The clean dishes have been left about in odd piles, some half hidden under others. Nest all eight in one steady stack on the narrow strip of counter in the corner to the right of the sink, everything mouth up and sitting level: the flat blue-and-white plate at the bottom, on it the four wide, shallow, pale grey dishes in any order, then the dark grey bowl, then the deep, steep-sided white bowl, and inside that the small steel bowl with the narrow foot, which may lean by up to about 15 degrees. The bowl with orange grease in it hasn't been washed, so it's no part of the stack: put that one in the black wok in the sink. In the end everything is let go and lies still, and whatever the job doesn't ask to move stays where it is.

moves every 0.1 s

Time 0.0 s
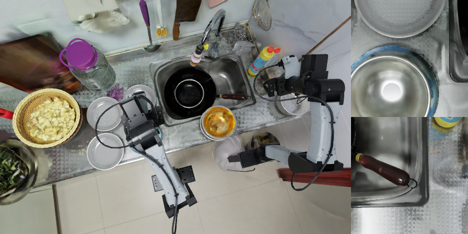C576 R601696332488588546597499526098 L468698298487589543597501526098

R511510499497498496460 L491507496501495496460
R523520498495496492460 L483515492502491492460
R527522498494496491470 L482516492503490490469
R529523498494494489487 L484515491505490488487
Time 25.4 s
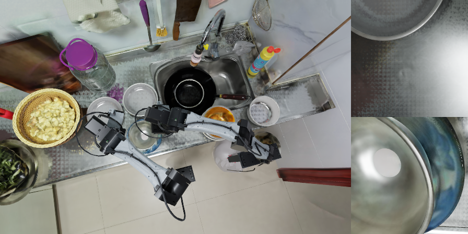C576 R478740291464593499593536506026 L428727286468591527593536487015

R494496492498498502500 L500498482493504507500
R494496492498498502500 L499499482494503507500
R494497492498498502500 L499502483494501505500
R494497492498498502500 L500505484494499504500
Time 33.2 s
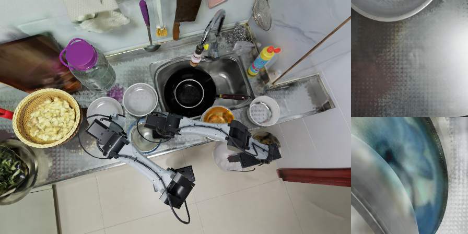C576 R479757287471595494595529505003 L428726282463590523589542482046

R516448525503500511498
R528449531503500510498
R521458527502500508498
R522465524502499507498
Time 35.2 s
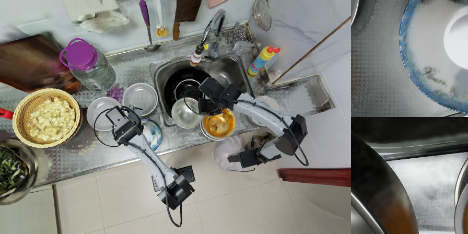C576 R530737312465594495594535503003 L450730289481597518595522480046

R534484509502497505498 L535507515499497490500
R541485511502498505498 L543509517499498488500
R531485510503498505498 L533509514500497489500
R530485509503497505498 L534510513499497489500
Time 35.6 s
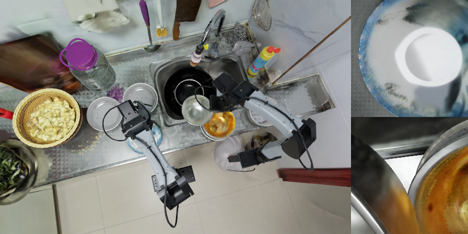C576 R542736314465593495594535501003 L461732292489598516597514481046

R533487508503497505498 L538511513498497488500
R540487510503497505498 L545512515497497487500
R530487508504497505498 L535511512497497489500
R530487507504496505498 L536510511497496489500
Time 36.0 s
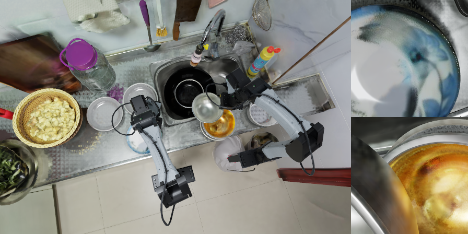C576 R553736317464593495593536501003 L472734296497599514598505481046

R533488507503497505498 L539510511496496488500
R540488508503498505498 L546511512495497487500
R529488507504497505498 L537510510496497489500
R528488505505497505498 L537509510496496489500
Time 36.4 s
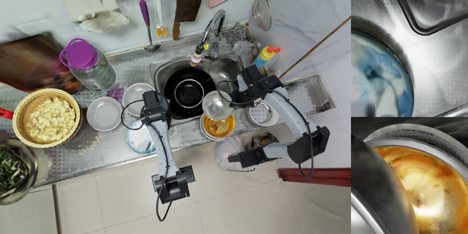C576 R565736319464593494593536499003 L484736299506599512598496482046

R531489504504498505498 L540509509496496488500
R538489504504500504498 L547510510495497487500
R529489504505499504498 L538508507495497489500
R527489502505500504498 L539508507494497488500
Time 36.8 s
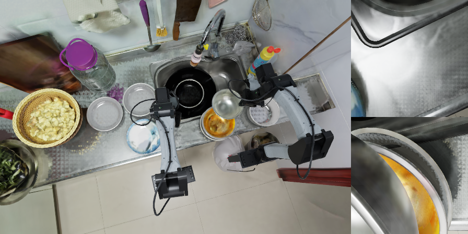C576 R577735320463593496593537496003 L496738301515599507598487484046

R530490500505502504498 L542507508495497487500
R536490499504504504498 L548507510495498486500
R527490499504503503498 L539505510496497488500
R525490498505504503498 L540504509495497487500
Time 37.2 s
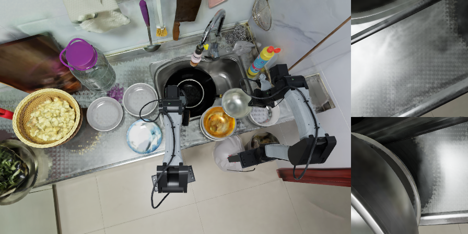C576 R587735320462593498592537490003 L508740302524597502596476487046

R527491496505506503498 L543503509495498485500
R533490495505508503498 L550502510495499484500
R525491496504505503498 L541500510497499486500
R523491495504506503498 L542499510497499485500
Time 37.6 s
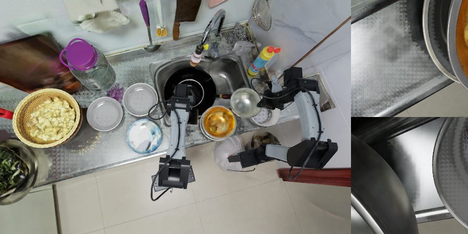C576 R597734319462592503591538481003 L520742302535594497593465489046

R525492493504509502498 L545498510496499484500
R529491491505512502498 L552500509495500482500
R522491493505509502498 L543498508496500485500
R525492490505511502498 L528496507497499489500
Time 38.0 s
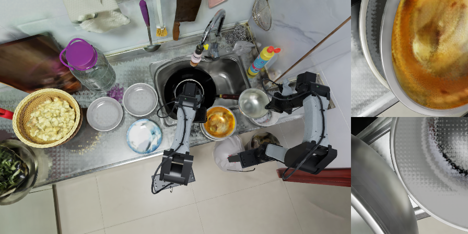C576 R606734316462592508588538471003 L531743303546589494588454491046

R530492487504514502498 L516495506498499493500
R528492488504513501498 L511496508500500495500
R526493490505511500498 L509496508501501496500
R524494490504511500498 L509497508501501496500
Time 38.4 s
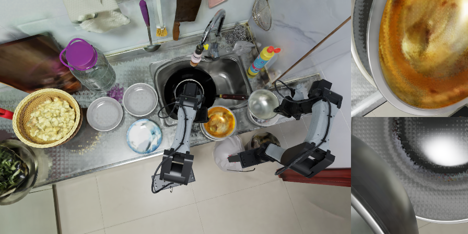C576 R617733312464592515581539455003 L533743303548587492587451494046

R523495490504510501498 L509497508501502496500
R519495492504509500498 L508497508501502496500
R511495495504505500498 L508497508502502497500
R506498497504502500498 L508496509502502497500
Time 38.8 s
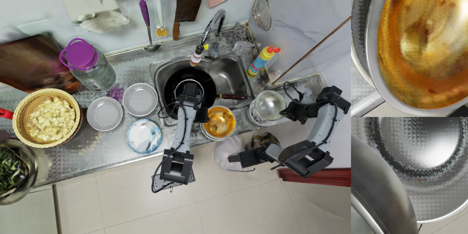C576 R622734310465592518576539448003 L533743303549587492587451494046

R504502498504501500498 L508496509502501497500
R504503498504501500498 L508496509502502497500
R504502500504502500498 L508496508502502497500
R504501501504502499498 L508496508502502497500
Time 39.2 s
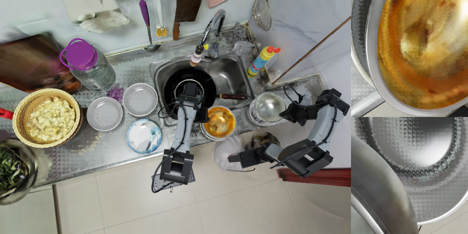C576 R623737308465592518575539446003 L533743303549587492587451494046

R504502501504502499498 L508496508502502497500
R505502500504502499498 L507496509502502497500
R504499500504502500498 L508496509502502497500
R503496501504501499498 L506496507502501497500
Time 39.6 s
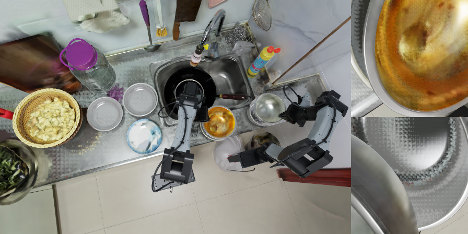C576 R624739308465592518574539445003 L534743303549587492587450494046

R502495502505501499498 L506496506502501497500
R502495502504500499498 L506496506502501498500
R502494501504500499498 L505496506502501498500
R502494502504500499498 L505497506502501498500
R502494502504501499498 L505497506502501498500
R502494502504501499498 L505496506502501498500
R502494502504501499498 L504497505
R502494502504501499498 L504497506
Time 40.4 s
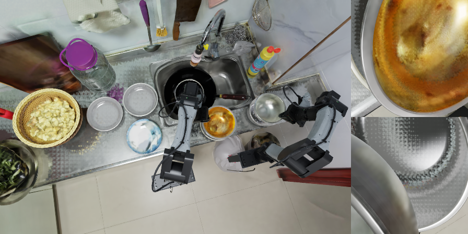C576 R624739308465592519574539445003 L534743303550586492586450494046

R502494502504501499498 L504497505
R502495502504500500498 L504497505
R501496502503500500498 L505497506
R500497502 L504497505
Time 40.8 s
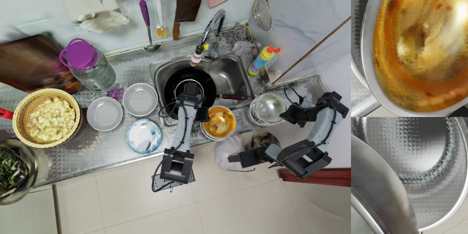C576 R624738308466592521574540445003 L534743304550586492586450494046

R500497502 L504497505
R500497502 L504497505
R500497502 L504497505
R500497502 L505497505
R500497502 L504497505
R500497502 L503497504
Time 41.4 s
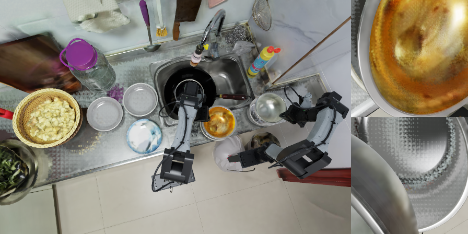C576 R624738308466592521574540446003 L534743304550586493586449493046

R500498502 L503498503
R501498501 L502499503
R501498501 L502499503
R501498501 L502499503
R501498501 L502499503
R501499501 L502499503
R502507505 L502509503
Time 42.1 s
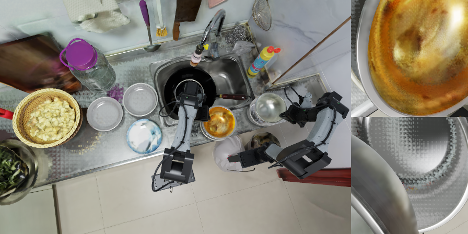C576 R624738308466591522574540446003 L535742305551586494586449493046

R503515508 L502520503
R501522508 L501529499
R498527504496500504498 L499537491495501501500
R497527502496500504498 L501536489494501501500
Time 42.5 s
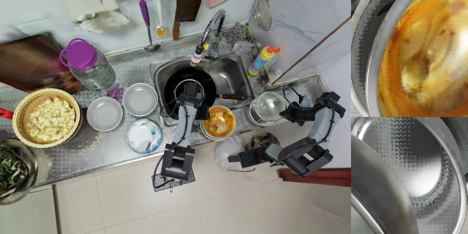C576 R627744311468592525575540447003 L536749308552586496585448491046

R495526501496500504498 L504532489495501501500
R494524499497500503498 L507527488496500501500
R494523499497500503498 L508523487495500501500
R493516498496500503498 L505518487495499501500
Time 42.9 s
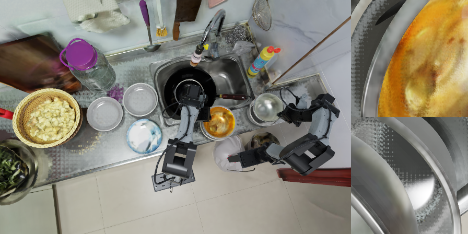C576 R627750312468591525575540447003 L538755308552585496585448489046

R494515498496500503498 L503517488495499501500
R494515499497500503498 L503517488495499501500
R494516498497500503498 L503516489495499501500
R493513497497500503498 L502515488495499501500
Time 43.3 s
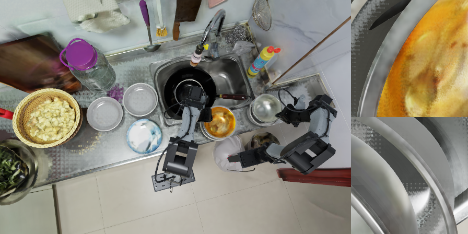C576 R627753312467591524574541447003 L540757308552585496585448489046

R494509498497500503498 L502515488495499501500
R495507498497500503498 L503515488495499501500
R495506499497500502498 L503516488495499502500
R495506499497500502498 L503516488495499502500
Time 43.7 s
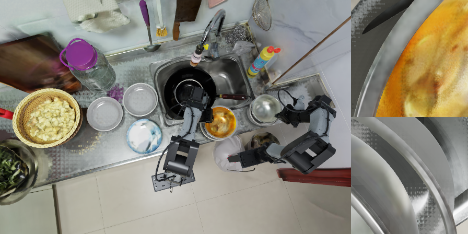C576 R627754311467591524574541447003 L542759307552585496585448489046

R495506499497500502498 L500514489495499502500
R495506498497500502498 L498512489495499502500
R495505499497500502498 L496510490496499502500
R495505499497500502498 L496510490496500502500
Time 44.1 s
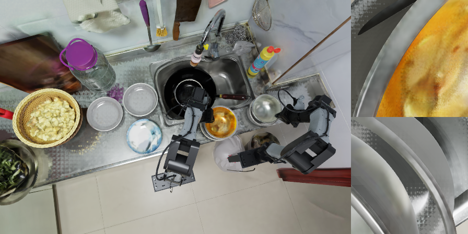C576 R627754311467591524574541447003 L543760307552585495585448490046

R495506499497500502498 L496510490496500502500
R495506499497500502498 L496510490496500502500
R495506498497500502498 L496509490497500502500
R495506498497500502498 L496509490497500502500
R495506498497500502498 L496509490496500502500
R495505499497500502498 L496509490496500502500
R495505498497500502498 L496509490497500502500
R496505499498500502498 L496509490497500502500
R496504499 L496509490496500502500
R496504499 L496509490496500502500
R497504499 L496509490497500502500
R497503499 L496509490497500502500
R496503499 L496509490496500502500
R497503499 L496509490496500502500
R497503499 L496509490497500502500
R497503499 L496509490497500501500
R497503499 L496509490496499502500
R497503499 L496509490496500502500
R497503499 L496509491497500502500
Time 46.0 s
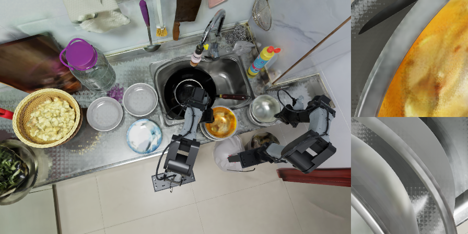C576 R626755311466591523574541446003 L543760307552585495585448490046

R497502499 L496509491497500502500
R498501500 L496509491497500502500
L496509491497500501500
L496509490497500502500
R499500501499500500514 L493512488496500502460
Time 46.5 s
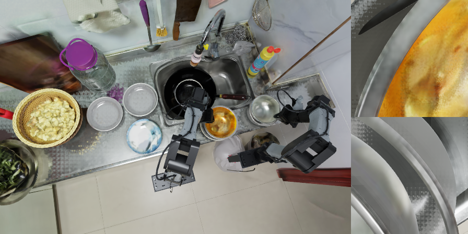C576 R626755311465591523573541446004 L543760307552585495585448490035

R499500501499500500513 L490516485496499502460
R500499500500500500509 L488517486497500501477
R501498499 L488514489497500501495
R505488497 L489510491497500502500
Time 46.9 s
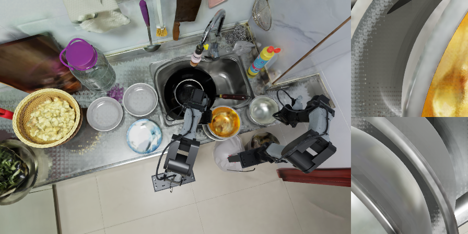C576 R625755311464591522573542446015 L543762306553585495584447490005

R509478494 L490509492497500503500
R514468496 L491507494497500503496
R519462500504499496500 L491506495497500503496
R502472508506493498500 L492495497498500502496
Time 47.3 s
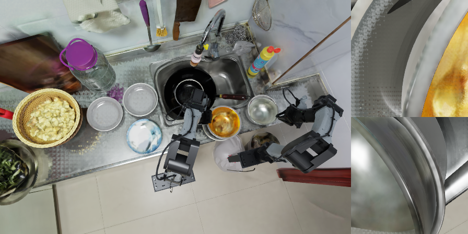C576 R626747309461590520571543445015 L543762305553585494584447490005

R485482515507489500500 L492483497498500502496
R474489517507487502500 L493475500
R467490519507487504500 L494467506503499501496
R465492520506488505500 L494462508505499500496
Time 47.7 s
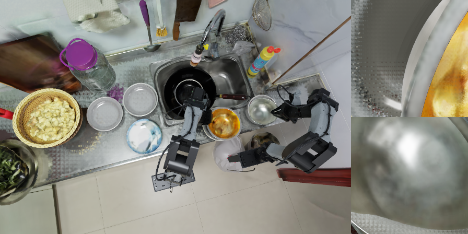C576 R617745314454587518576549458015 L542757303551585488586449494005

R463494521506488507500 L493458508506499499496
R462497520505489507500 L479466508506497499496
R461499518503489508500 L466474507506496499496
R460500516502489509500 L457480505506495500496
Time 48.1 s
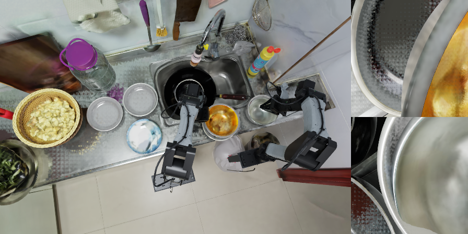C576 R604744320445582516578557474015 L535749304551586491586449498005

R474500510500494506500 L470484504506498499496
R474500507500494505500 L470486504506499499496
R470500507501492505500 L465489502505498500496
R462502508500489506500 L456489503506496500496
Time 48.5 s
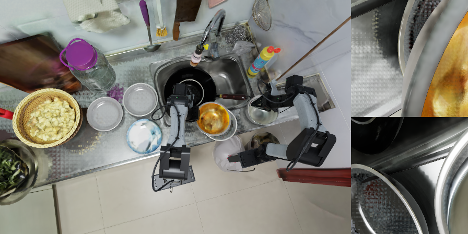C576 R593745323439578511577562483015 L524748305551586494586449503005

R471502505499492505500 L466489503506498500496
R471502503499493504500 L465489501506498500496
R468501503501492503500 L462490500506497500496
R462502501500490504500 L455490500506495500496
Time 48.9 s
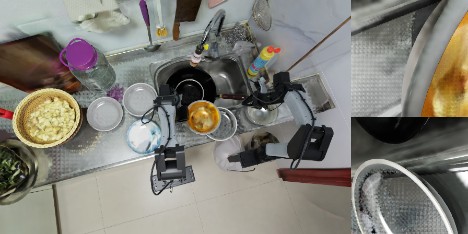C576 R582746324434575504575566493015 L512747305552585498585448509005

R471503499498493503500 L465490500506497500496
R471504497498493502500 L466491497505497501496
R468504496499492502500 L463492495505495501496
R462504494499491502500 L456493493504493501496
